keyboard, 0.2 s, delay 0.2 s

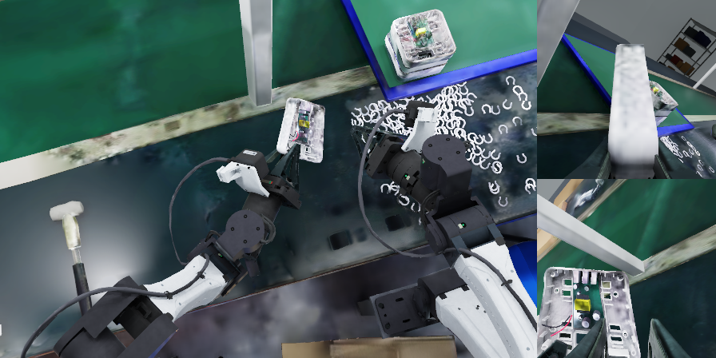R 159 851 298, -55 43 72, 73 67 15, 27. L 34 880 276, 42 3 91, 75 -57 -33, 22. Camera 1047, 0 97 25, 100 0 0

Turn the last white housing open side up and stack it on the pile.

R> x1 L> f1 s1 x22
